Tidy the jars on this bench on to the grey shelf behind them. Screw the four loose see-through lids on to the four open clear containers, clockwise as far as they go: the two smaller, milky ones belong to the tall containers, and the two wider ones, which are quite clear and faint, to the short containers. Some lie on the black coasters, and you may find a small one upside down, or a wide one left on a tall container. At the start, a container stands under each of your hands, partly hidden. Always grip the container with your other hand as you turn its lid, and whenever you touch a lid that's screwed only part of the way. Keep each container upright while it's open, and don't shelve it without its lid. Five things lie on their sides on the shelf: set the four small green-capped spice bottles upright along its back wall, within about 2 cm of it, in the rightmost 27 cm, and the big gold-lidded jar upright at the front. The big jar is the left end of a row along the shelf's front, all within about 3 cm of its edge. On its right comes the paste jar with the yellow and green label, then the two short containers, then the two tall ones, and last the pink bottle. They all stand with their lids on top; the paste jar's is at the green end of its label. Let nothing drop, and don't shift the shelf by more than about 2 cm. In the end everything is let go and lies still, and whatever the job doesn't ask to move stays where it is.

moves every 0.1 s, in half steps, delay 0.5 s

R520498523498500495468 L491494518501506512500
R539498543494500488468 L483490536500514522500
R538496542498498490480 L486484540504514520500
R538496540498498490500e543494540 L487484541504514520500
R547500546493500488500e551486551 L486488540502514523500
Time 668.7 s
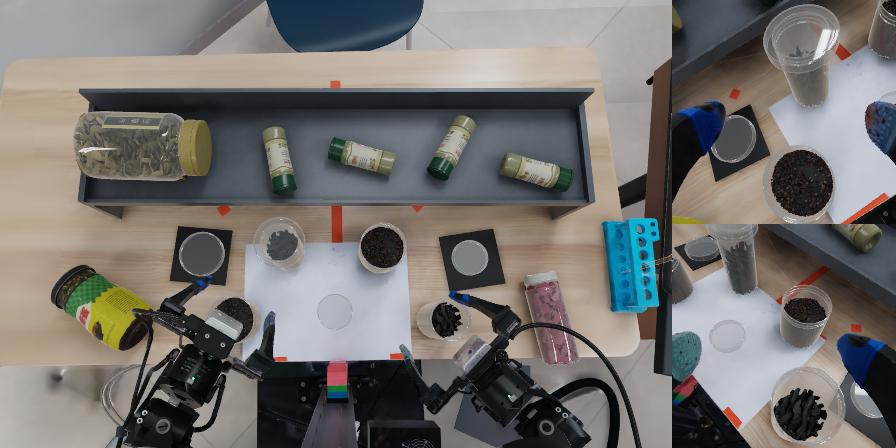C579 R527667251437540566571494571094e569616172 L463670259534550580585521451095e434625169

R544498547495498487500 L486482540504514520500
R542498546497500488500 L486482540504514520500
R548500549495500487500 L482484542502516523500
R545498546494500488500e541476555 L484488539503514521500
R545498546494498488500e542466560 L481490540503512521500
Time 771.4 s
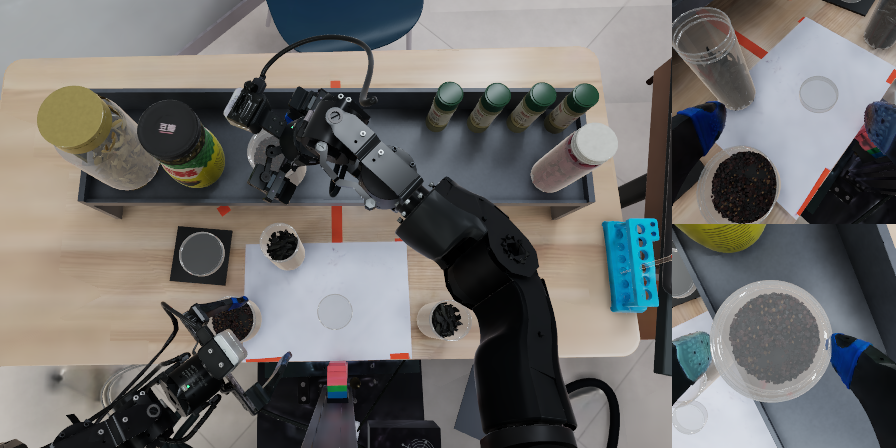C579 R472663310455587521542500591078e536619262 L473674248567549556564500423094e405609203

R500500500500500500513
hold
hold
hold
hold
R512486494 L482506514496498505500
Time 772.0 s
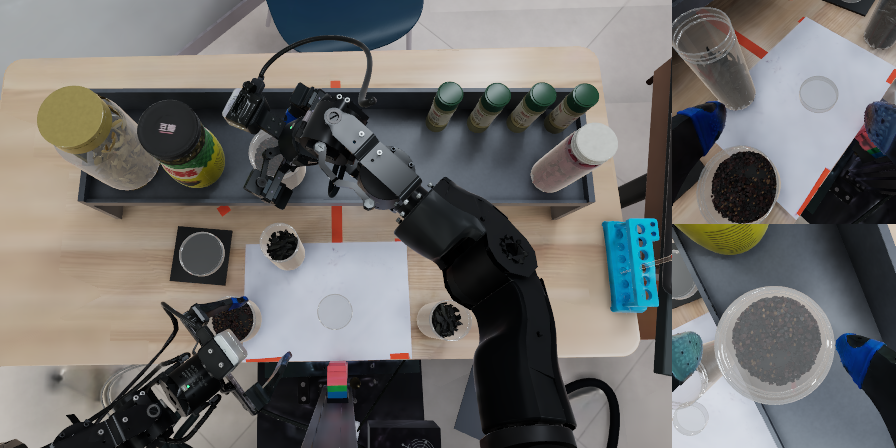C579 R472663310454586521542500591093e536619262 L473674248567549556564500423094e405609203

R522470491500502500500 L463510527491498509500
R533472482503506504500 L450512540489500515500
R537478478506508505500 L446510548491500515500
R548492465507512508500 L446508548491500515500
R555498458508514511500 L446508548491500515500
R538500471506508507500 L466502535496500509500
R536500471506508507500 L472500531498500508500
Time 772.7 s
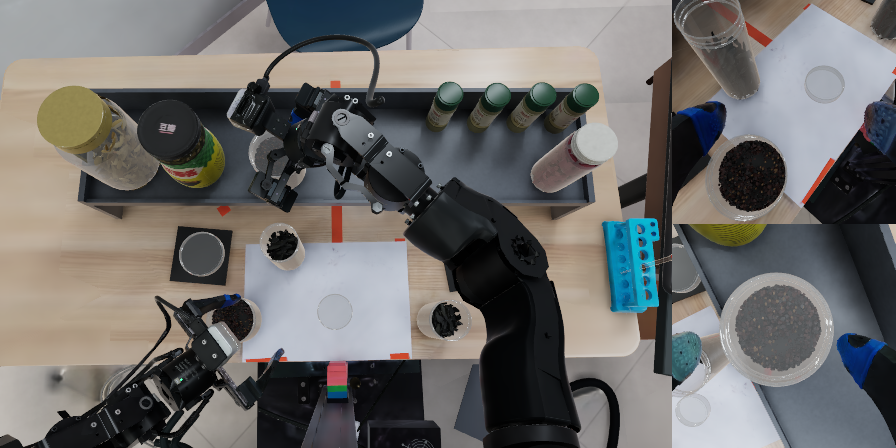C579 R475661309455587522543499590094e540619261 L469676250565555553564498424094e405607204

R545498466508514511500 L469502528494500508500
R558504461509516509500 L463500536496498509500
R556504460509514509500 L463500536496498509500
R553500459510514511500 L465502537493500510500
R562502458509516509500 L464502538493500510500
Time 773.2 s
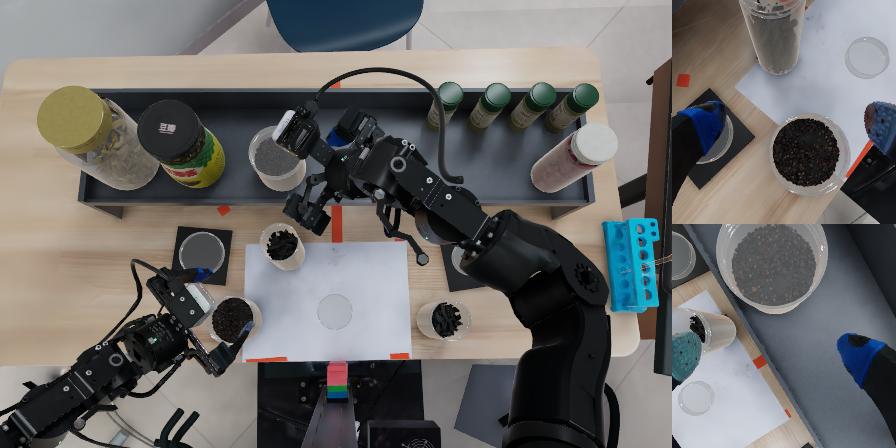C579 R486659302453583531551497586094e556624255 L458679258558566547564498424094e404604207

R537500473505510504500 L480498528
R535498472506508507500e532498451 L482500525500498504500
R546498469508512511500e542490434 L477506525495500506500
R567506456507518508500 L469508532494498508500
R540502472505510504500 L481500526
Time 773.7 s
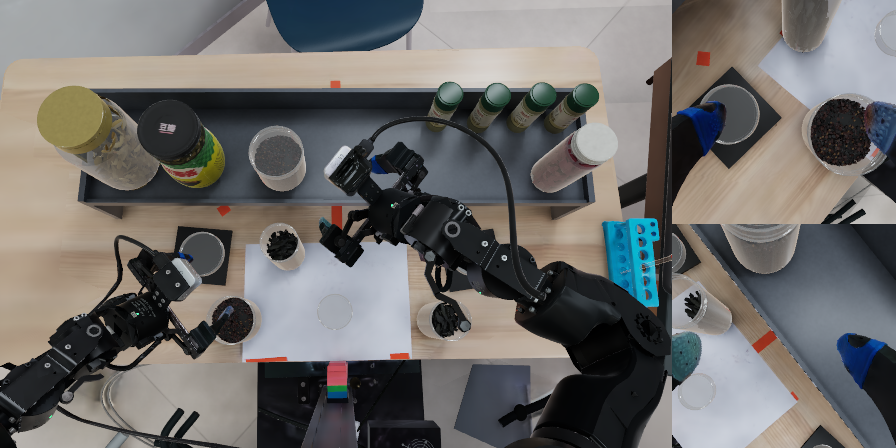C579 R502660292452576545564495577094e573625240 L448681265551576541565497424094e404605208

R537500473505510504500 L485504522498498504500
R548498469509514509500 L483512521495500506500
R567506456507516508500 L476516526496500509500
R539504470505508504500 L486506520
R538504471503510504500 L489510515498498504500
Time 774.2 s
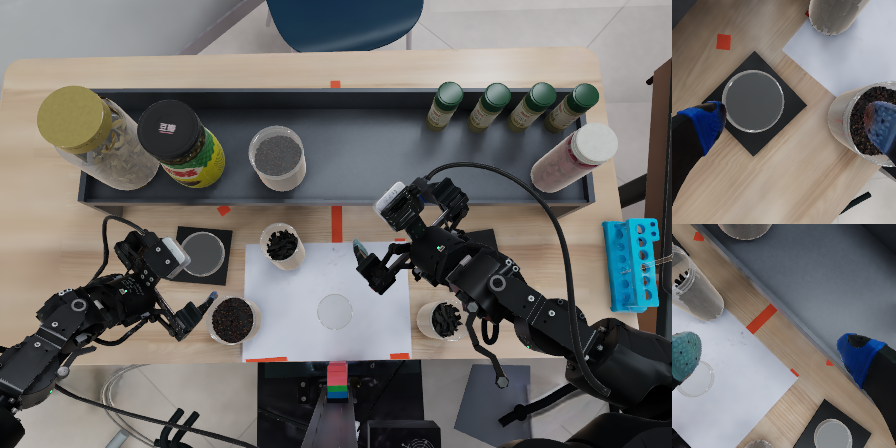C579 R513661285453571553571495570094e582622227 L442683269546580538565498424094e405609208

R547500467507514508500 L488520512495500506500
R567508456506518505500 L483524516494500508500
R537508469503510504500 L492514512
R537508469502508505500 L494514508498500504500
R547504467506512510500 L495520506497500505500
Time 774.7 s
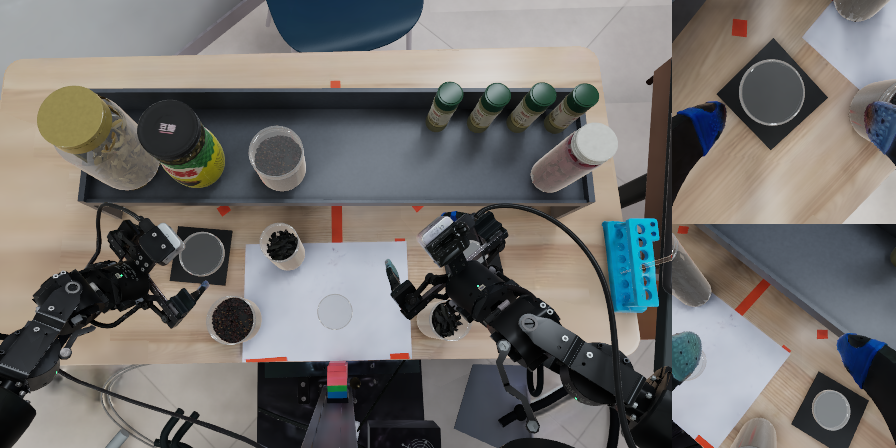C579 R523660278454562563578495562094e590608216 L437686273542584535566498425094e406614210

R559512459503514504500 L495524506497500505500
R549512466501512503500 L497520507497502505500
R541508475501510503500 L497518505e503502517
R534506479502508501500 L498514504496500503500e501498516
R526504482502506501500 L498510504
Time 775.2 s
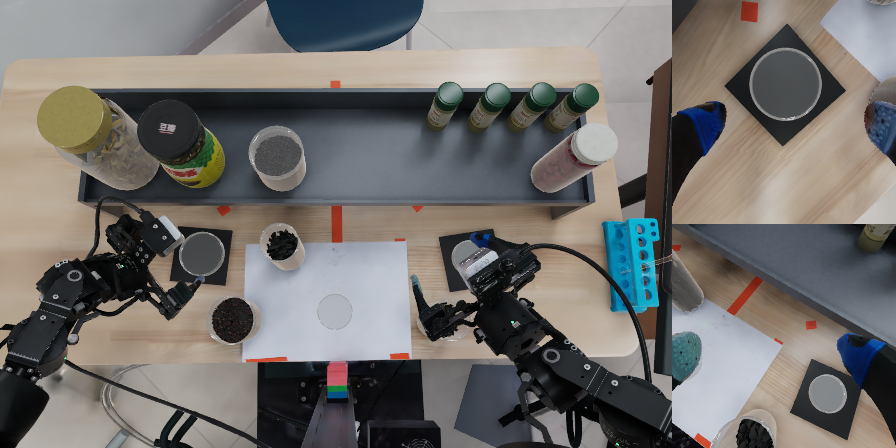C579 R536660270457554572585497553094e591595213 L434691275536588532567499426094e408618212

R518506486 L498504508
R516506490499504502500 L502504505
R515504492501504503500 L503506504499502502500
R516504490502504501500 L503506504
R516502490 L503506504
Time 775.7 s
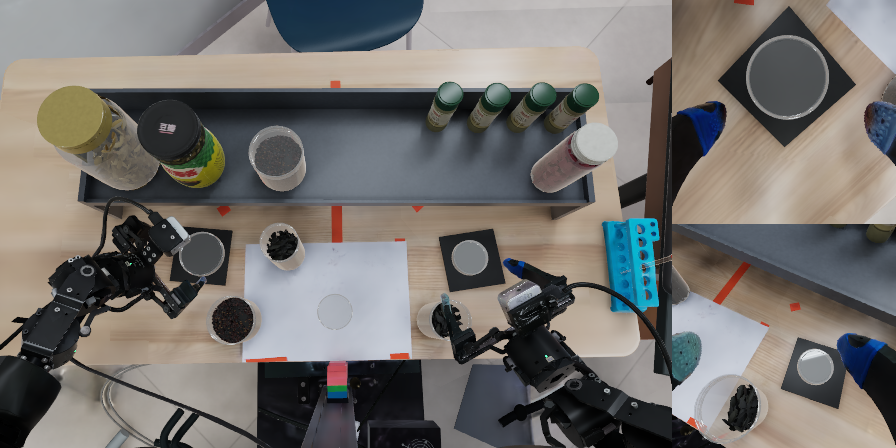C579 R544661265461551577589498546094e591589214 L433696275534590529567499425094e409620215

R516504490500504500500 L502508501
R515504492 L503506504499500502500e499494511
R507504494e499498511 L505502503e498492510
R504502497e499498511 L505496504
L502494505
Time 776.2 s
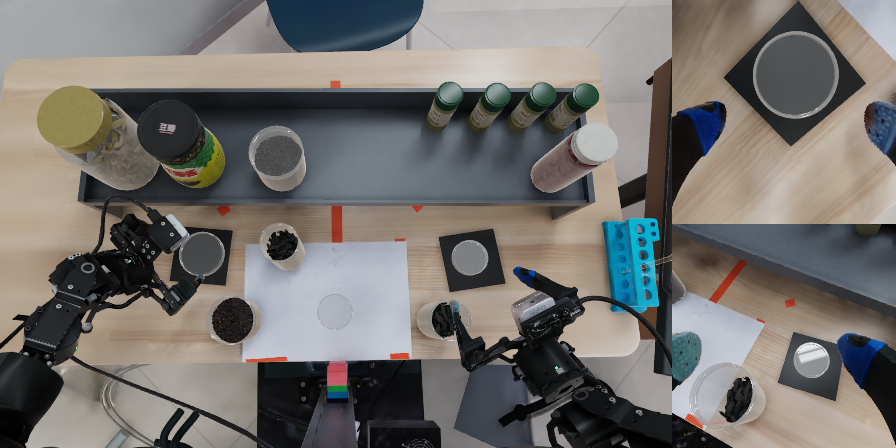C579 R547662262462549579590499544094e591588214 L432697275532590529567500426094e409621216

L505496504
R503498504 L505498504
R503498504 L505498504
hold
hold
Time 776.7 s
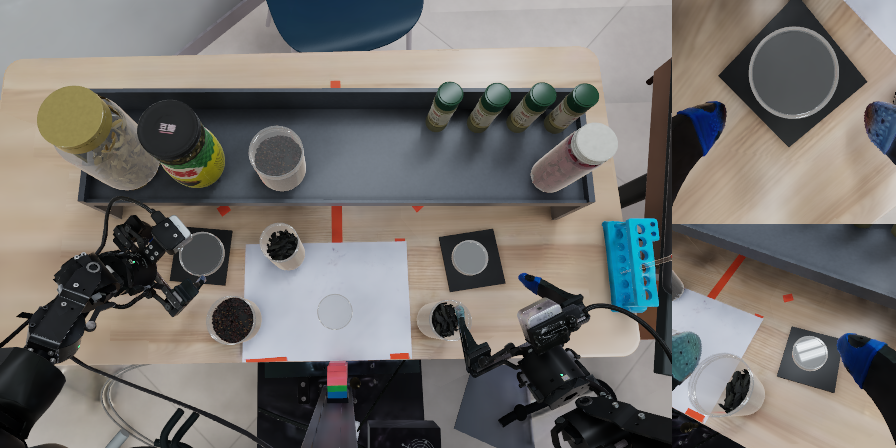C579 R549663261463550579590500543094e591587215 L432699275531591528567499426094e409621217

hold
hold
L506518505
L512532508
L513534506
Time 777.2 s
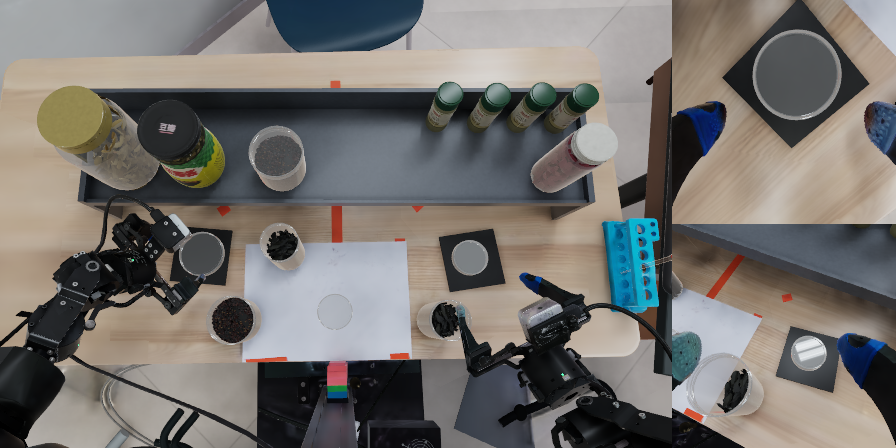C579 R549662261463550579591500542094e591587215 L432698276531591528567500426094e410621217

L506528505
L503524508
L504522506
L504518506
L500512504
L501512503e502498514
L501514503e502498514
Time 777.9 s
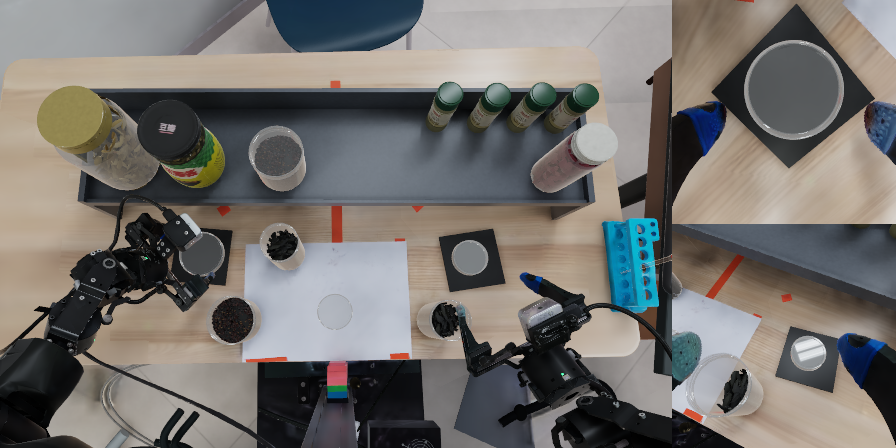C579 R549662261463550579591499542094e591587215 L435704277532591528567500426094e412625219

L500514504
L499512506
L501508503
L498504499
hold
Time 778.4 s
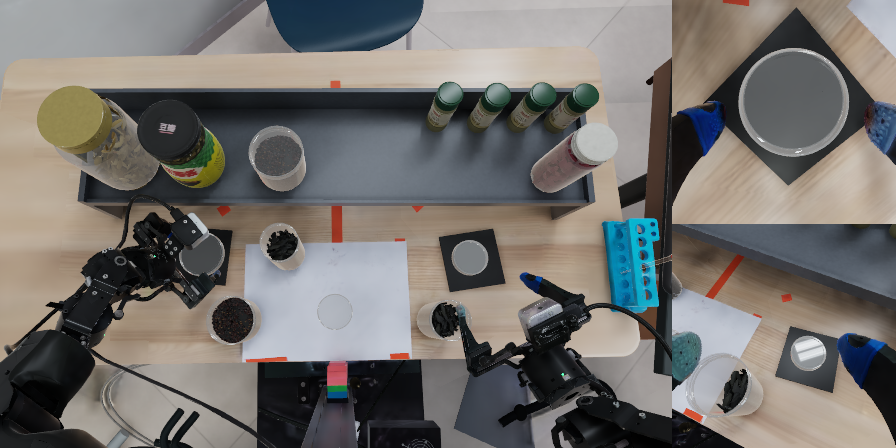C579 R549662261463550579591499542094e591587215 L436708278532591528567500425094e414627222

hold
L498502499500500500470
L498502499500500500470
L498502499500500500481
L498502499500500500486
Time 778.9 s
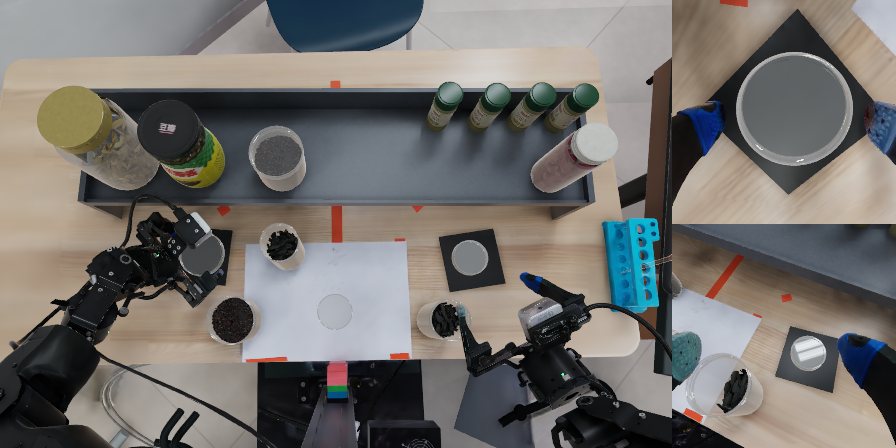C579 R549662261463550579591499542094e591587215 L437709279532591528567499426094e415628223

L498502499500500500486
L500502500499500502486
L499466493499504502490
L498428486
L503398484503508499490
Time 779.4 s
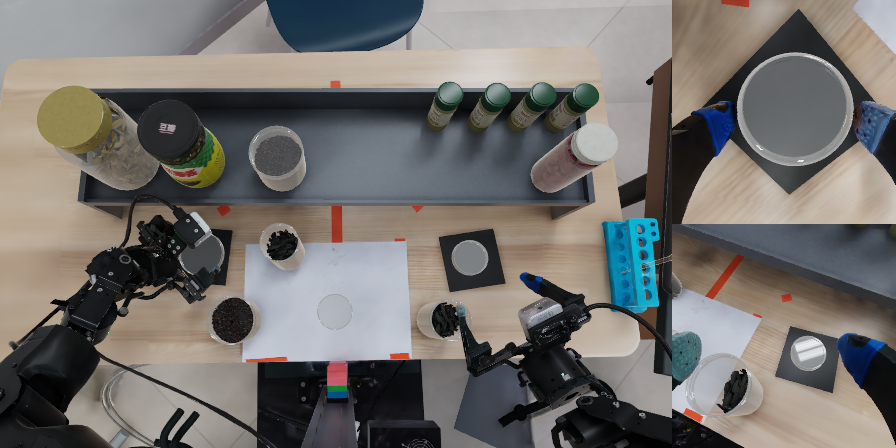C579 R549662261463550579591499542094e591587215 L436709279532590528567500426079e414627223

L511390485504510497490
L535388488502512496490
L545390488503514499490
L571398500505514498490
L584412504504512497490
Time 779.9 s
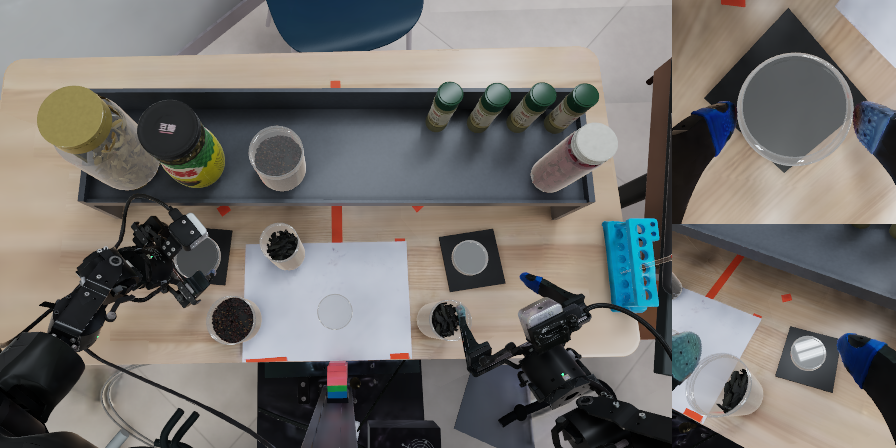C579 R549662261463550579591499542094e591587215 L436699276531591526565500424079e411621220

L589436509504510495490
L584454513504508495490
L578466513502506496490
L581472516504504497490
L583478517
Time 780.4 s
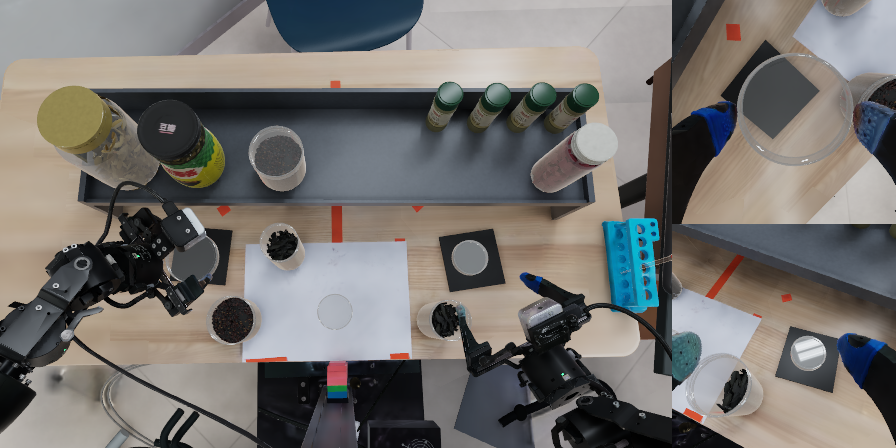C579 R549662261463550579591499542094e591587215 L446676273533592523559499419079e406611217

L582484514504504497490
L549490508
L550494506
L561498507
L583498506
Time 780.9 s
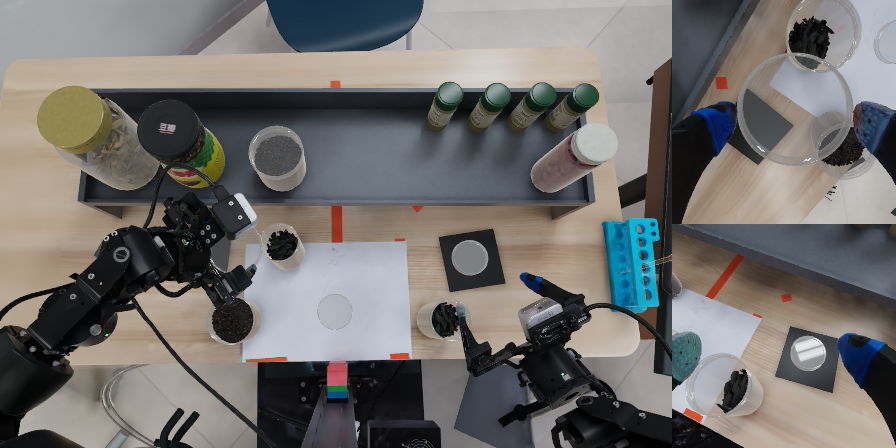C579 R549662261463550579591499542094e591587215 L465669277534591524557500418079e410618225

L547498504
L544500496500498500490
L554504488
L576504479
L567512474499500497490
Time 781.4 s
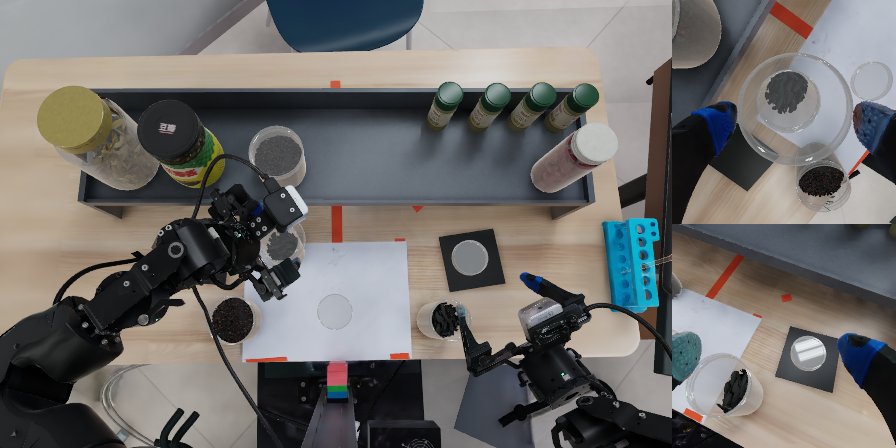C579 R549662261463550579591499542094e591587215 L481668279535590524556500417079e418625233

L564522468499498497490
L555526464498498499490
L548542474498498499490
L540556490500494500490
L539566492497494501490
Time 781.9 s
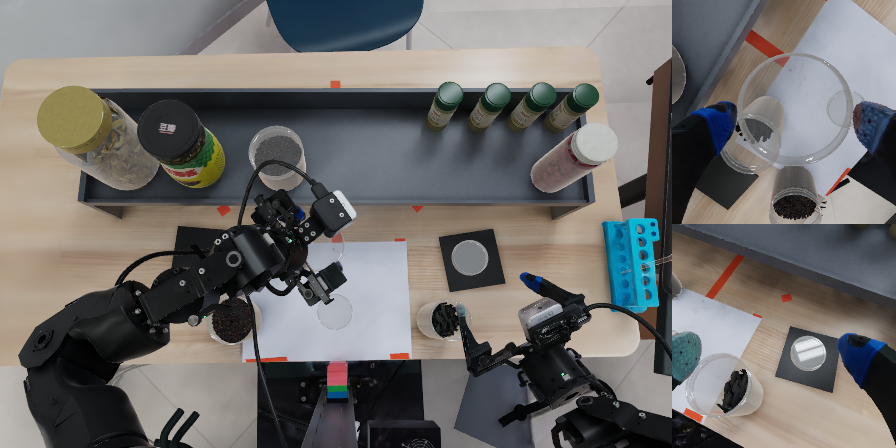C579 R549662261463550579591499542094e591587215 L494669276535590525558500418079e428631239

L537568497496494500490
L532568506497494501490
L526570510497492501490
L526570510497494501490e547530476
L524568511497494501490e548528474
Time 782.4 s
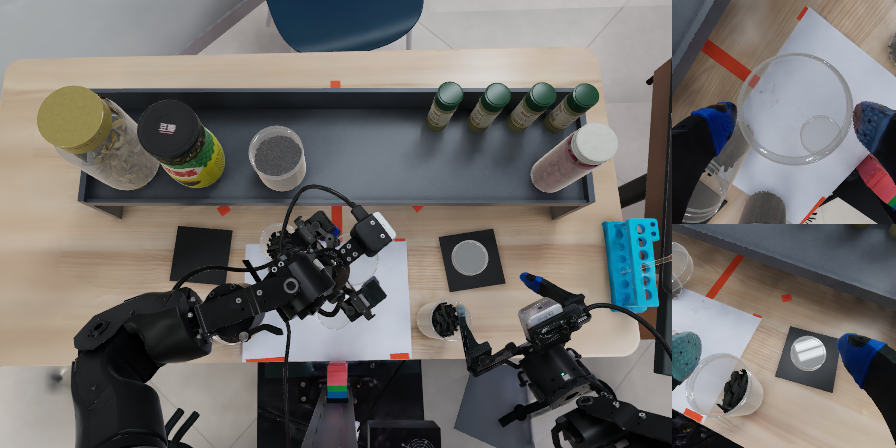C579 R549662261463550579591499542094e591587215 L505678272534590527560500420079e436637240

L520556509496492498490
L513546510
L511538510
L508532506
L505526503500498500490
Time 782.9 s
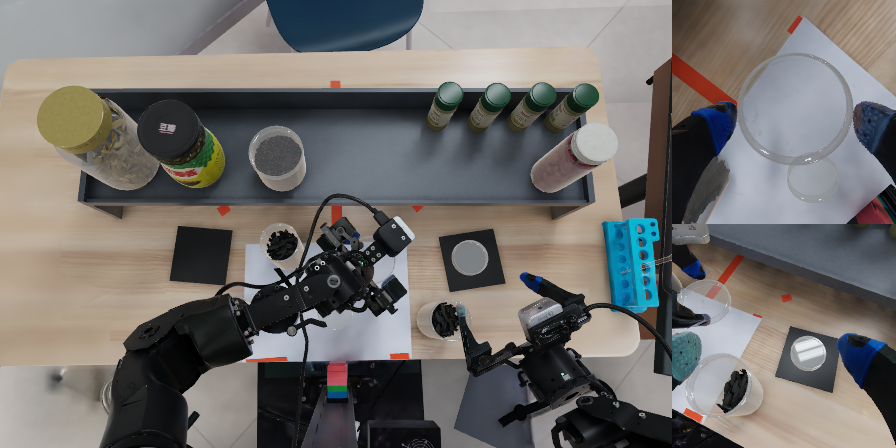C579 R549662261463550579591499542094e591587215 L514696275533590527564500423079e448643238

L504518502
L504514500
L503514499
L503516499
L501518498
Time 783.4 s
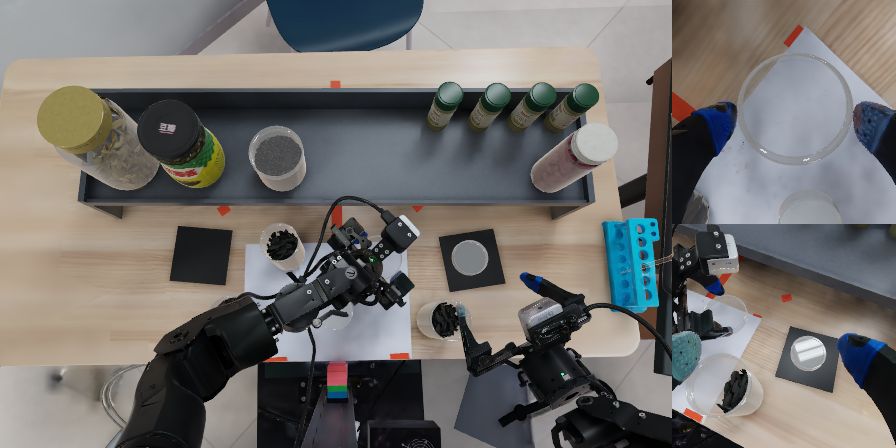C579 R549662261463550579591499542094e591587215 L517705277532590528566500425079e454645236

L501516498498498499490
L501510498
L502504496
hold
hold
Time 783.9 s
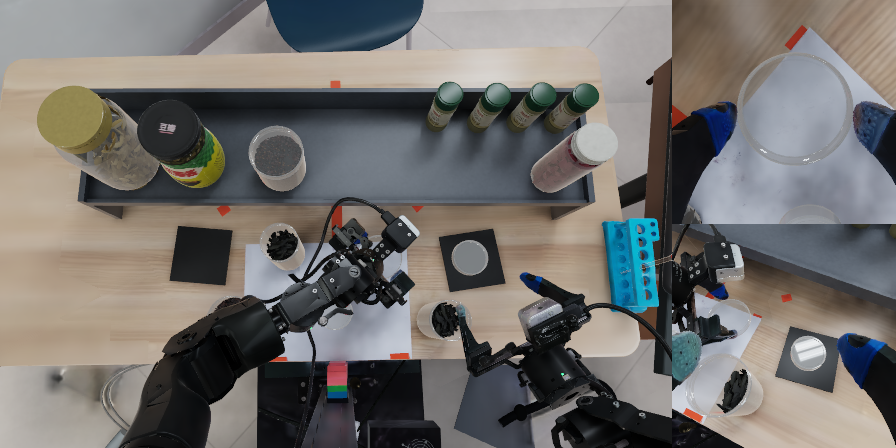C579 R549662261463550579591499542094e591587215 L517708278532590528567500426079e456645236

hold
hold
L503500499500500500517
L502500501500500500517
L502500501500500500513
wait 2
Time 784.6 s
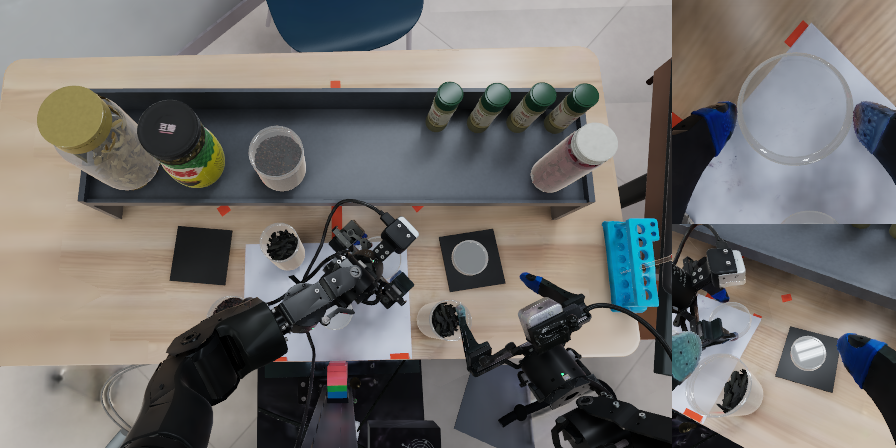C579 R549662261463550579591499542094e591587215 L517710277532591528567500426079e457645235

hold
hold
R482510505495494497500 L493482492
R465520512490488493500 L487464485501500498500
R455522516490486493500 L486454469508500493500
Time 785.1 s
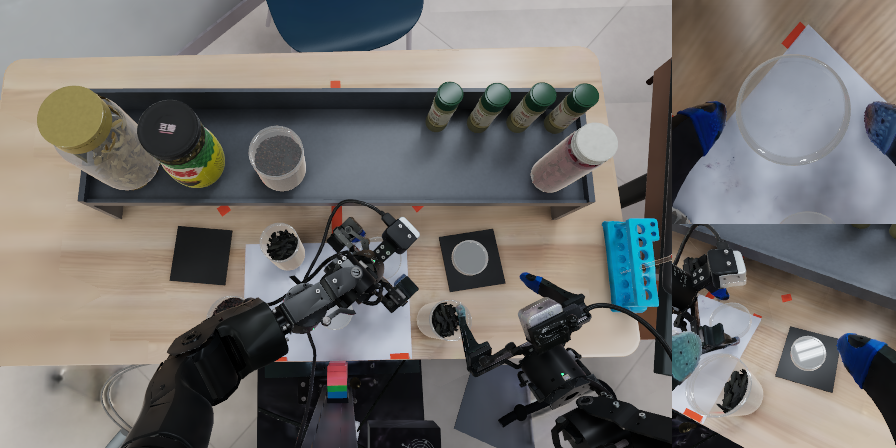C579 R549662261463550579591499542094e591588215 L517710277532591528567499426094e456646235

R453518520490484493500 L480458457512498493500
R457518517490486493500 L478462439514500489500
R458516518494486495500 L478462434516500485500e441510428
R468514511495490497500 L480472444512500488500e455508432
R473514511495490496500 L473472450511498485500
R475518510494490493500 L460464459516496485500
R472518513494490495500 L449466454516496485500
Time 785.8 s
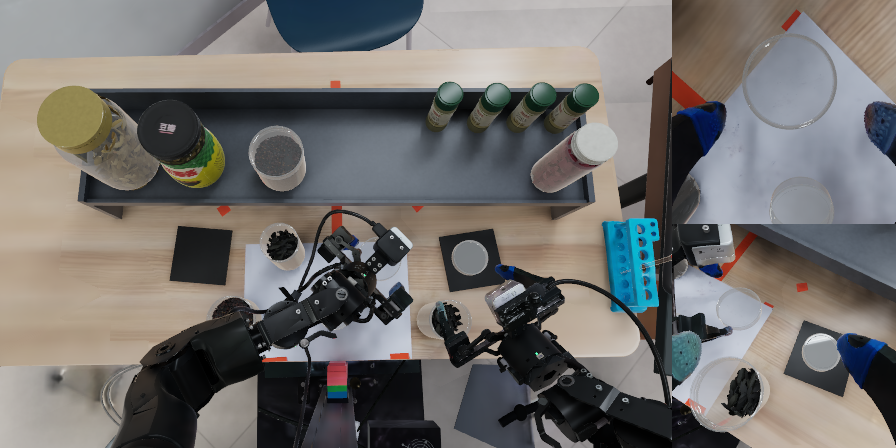C579 R541669264460561569585497552094e591594214 L513700271535587536569502428094e447646229

R474518512494490495500 L445468461514500484500
R474518512494490495500 L437470470513500486500e432456442
R474520512494488495500 L429472477512498488500e434446447
R482512509497492496500 L457482484508498493500
R485512508497494496500 L454486485505500494500
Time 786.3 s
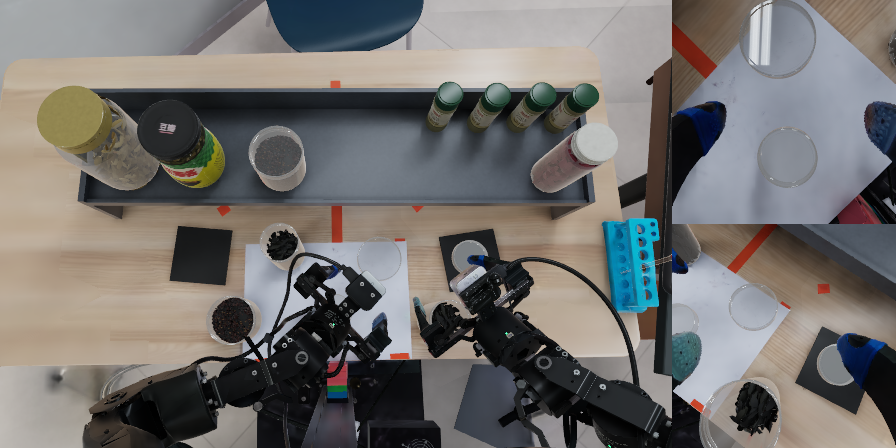C579 R533673266457567561580497560094e591603213 L505693259544576548570504429094e432644215

R481518508494492493500 L445478490510500487500
R475520510494488495500 L423480486511498492500
R483512508497492496500 L451488486505500494500
R487516505495494496500 L455488483505500494500
R480520504494490495500 L445484481510500489500
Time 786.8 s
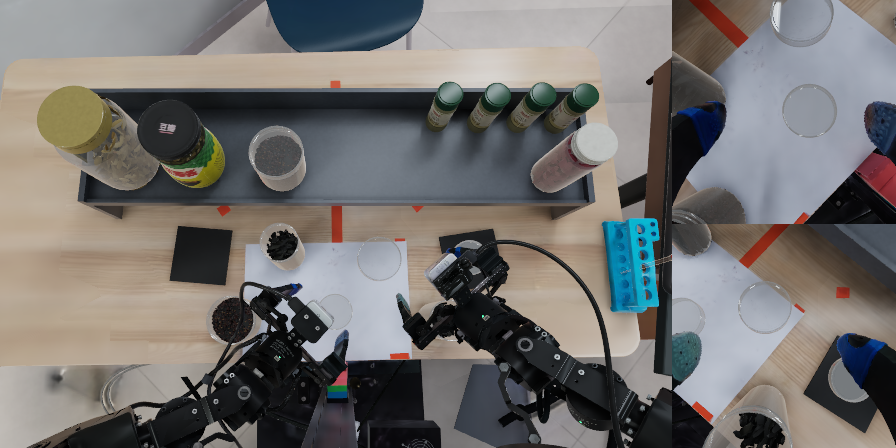C579 R529677268456571554575497566094e589611213 L492688254550567555571504430094e419635205

R477522507494488495500 L424488473511500492500
R486514507495492496500 L447496482506500496500
R487514505495492496500 L450500479506498496500
R484518506494490495500 L442494477509498491500
R481522507492490494500 L424502469508500493500
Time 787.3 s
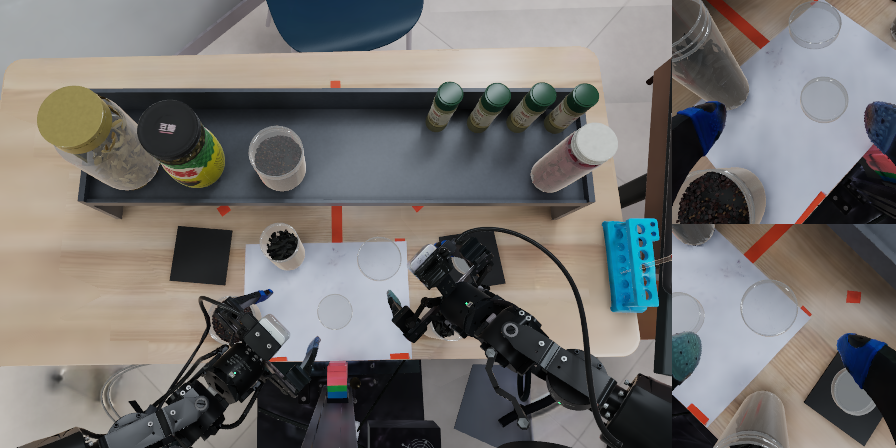C579 R524682270455576547569496572094e587618215 L478682251557555561572503431094e410622202

R488514506495494496500 L448504480506500496500
R490520506495492496500 L448510480507498494500
R490530506493486492500 L440510478511498490500
R492530507493488492500 L433520477508498493500
R497530507494490493500 L444534482509500491500
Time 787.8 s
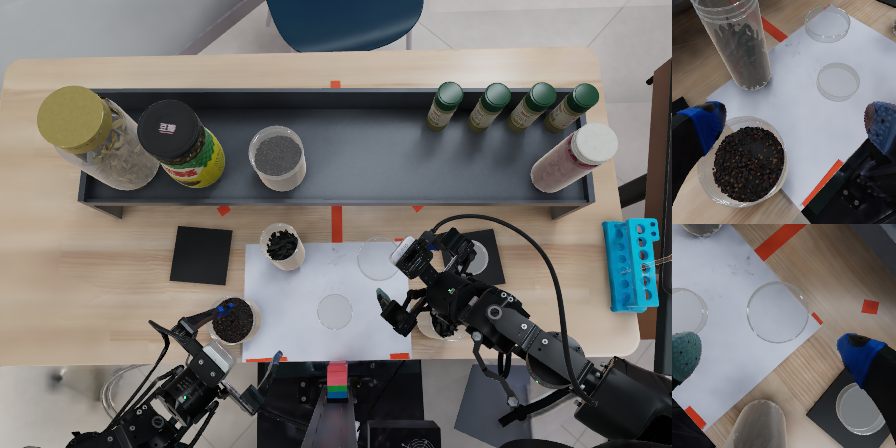C579 R520685271455580541564497576094e584624218 L466680246560545566573503431094e406613202

R501534507495488496500e481520507 L451544488510498487500
R501526503497492496500e486516502 L465538495507498494500e524548478
R505520504497498496500 L481536502506500496500
R504518502496496498500 L490534506507498494500
R504516502 L493540506504498495500
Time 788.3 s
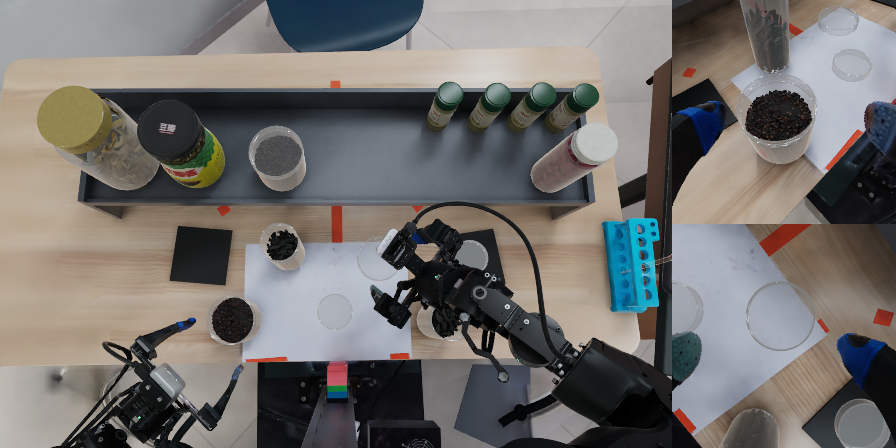C579 R518691273456584532557498582094e580629222 L451683241564533570573502432094e407614200

R504512502499496497500 L495530506504500497500
R498510499 L497524505503500499500
R498510499 L500520504501500498500
R500510500500496500500 L503518504
R500508500 L503516504501500498500
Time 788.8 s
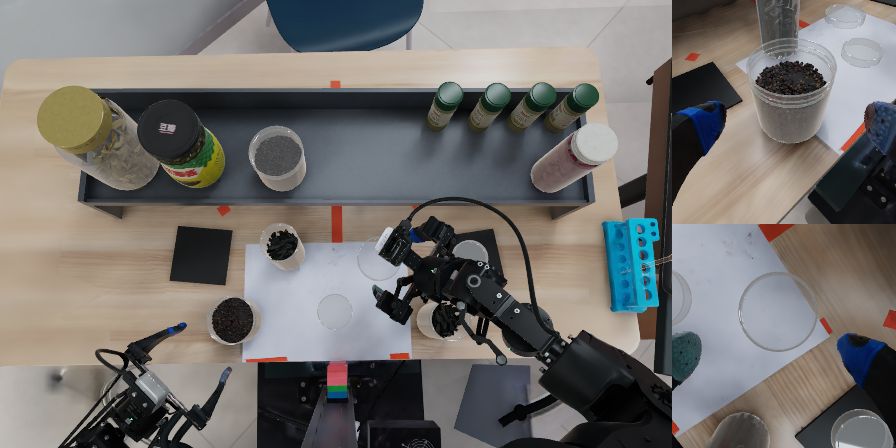C579 R519696274457586528554499584094e577631223 L446692240565525572574501433094e413625197

R500508500 L503514504
R498508499498496499500 L504516502501502498500
R499506497 L504510502
L502506501
hold
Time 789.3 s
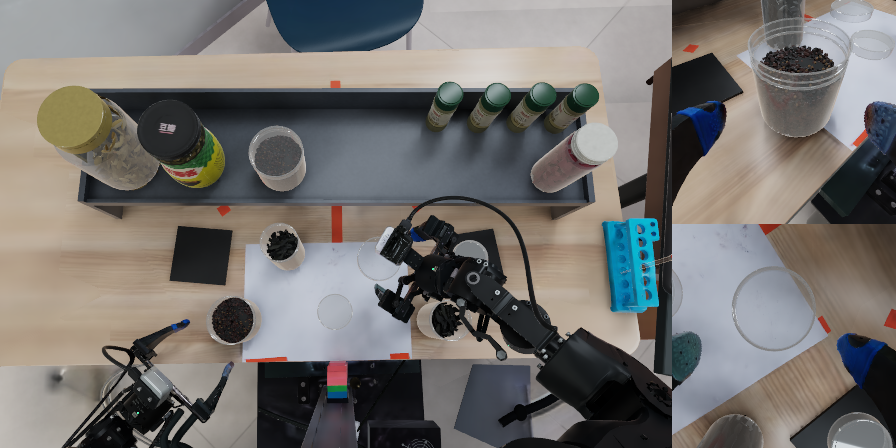C579 R520698275457586527552499585094e577632224 L446697242565522573575500433094e418633198

hold
hold
hold
hold
hold
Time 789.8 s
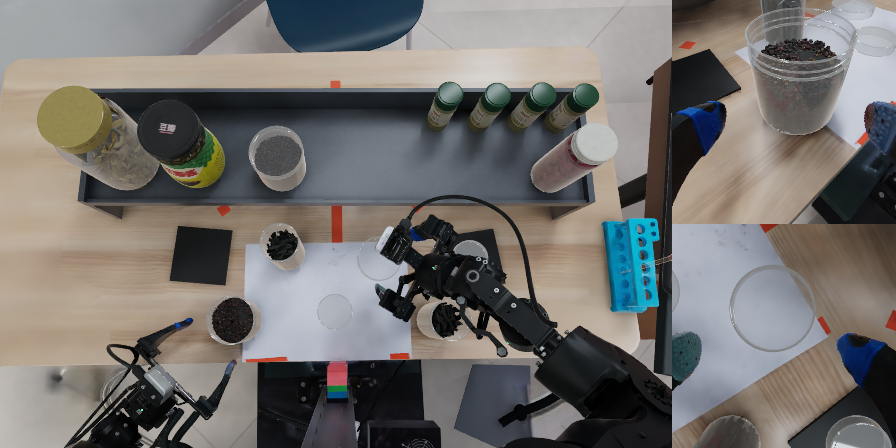C579 R520699275457586527551499586094e576632224 L446699242565521573574500433094e421635199

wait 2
R491518505 L514504513
R484532506 L526508524
R485532504 L526506524
R491526505 L526502521
R492522507 L518502517
R491520505 L518500517
R491516505 L515500516
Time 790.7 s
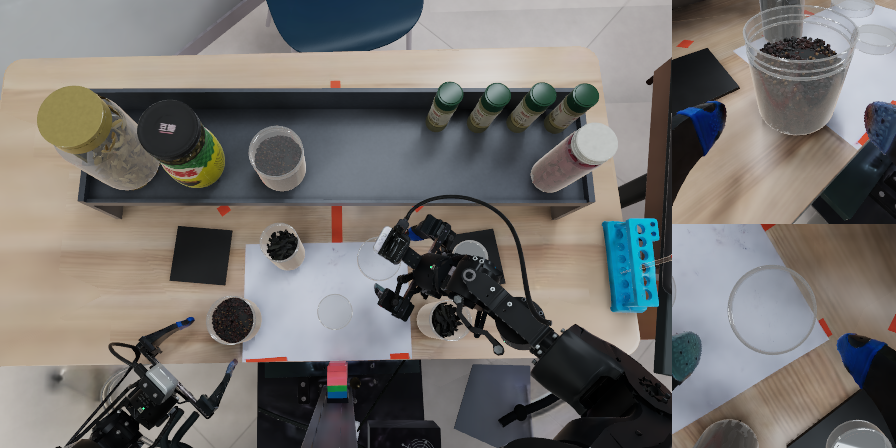C579 R519701275457586526551499586094e575633225 L448700243565522572574500433094e421636199

R496510503 L510500511
R496510503 L510500511
R496512505 L510502511
R494512504 L512502512
R494510504 L510500511
